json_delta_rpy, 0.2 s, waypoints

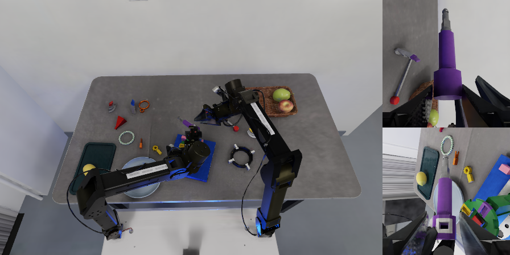R 365 -53 266, 2 82 -57, 19 -56 -81, 33. L 327 -36 249, 94 -10 -33, 33 4 94, 30. Camera -121 -34 986, 53 2 -85, -1 -100 -3

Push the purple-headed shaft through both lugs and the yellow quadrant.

{"right": {"position": {"x": 0.1, "y": -0.1, "z": 0.1}, "rotation": {"roll": 0.0, "pitch": 0.1, "yaw": 0.1}, "grip": 0.38}, "left": {"position": {"x": 0.9, "y": 4.6, "z": 0.8}, "rotation": {"roll": 1.3, "pitch": -0.5, "yaw": 1.2}, "grip": 0.00}}
